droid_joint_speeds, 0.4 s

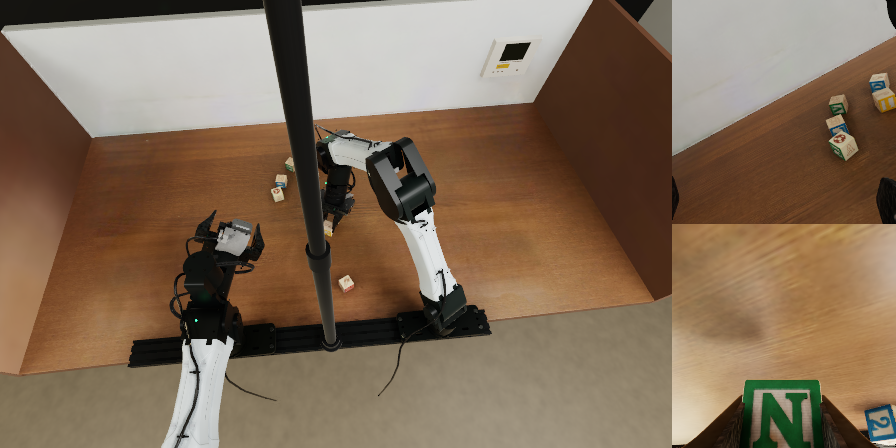R joints 29 130 99 -74 -24 54, 288 -3 45, -42 23 -88, -46 -89 -1, 30. L joints -5 0 1 -6 5 27, 239 215 183, 98 -16 -9, -19 -88 -43, 100. Camera -196 8 865, 51 -3 -86, -9 -100 -1

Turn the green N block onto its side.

[0.01, -0.01, 0.00, 0.00, 0.01, 0.00, 0.81, 0.00, 0.00, 0.00, 0.00, 0.00, 0.00, 0.00]
